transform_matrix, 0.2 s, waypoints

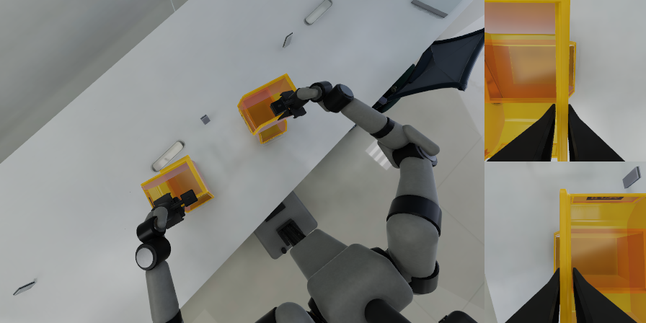R 504 -198 260, 5 50 -87, 99 -13 -1, 13. L 442 307 267, -2 -19 -98, -100 10 1, 13. Camera 378 74 965, 9 -7 -99, -58 -81 0
right matrix: 0.119 0.991 0.053 0.504 0.859 -0.130 0.496 -0.198 0.498 -0.014 -0.867 0.260; gripper: 0.013
left matrix: -0.095 -0.995 -0.025 0.442 -0.977 0.098 -0.191 0.307 0.192 0.006 -0.981 0.267; gripper: 0.013

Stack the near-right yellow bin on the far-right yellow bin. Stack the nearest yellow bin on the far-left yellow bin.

right matrix: 0.115 0.991 0.074 0.519 0.854 -0.137 0.501 -0.192 0.507 0.006 -0.862 0.245; gripper: 0.000
left matrix: -0.097 -0.995 -0.032 0.456 -0.971 0.102 -0.217 0.295 0.219 0.010 -0.976 0.244; gripper: 0.000
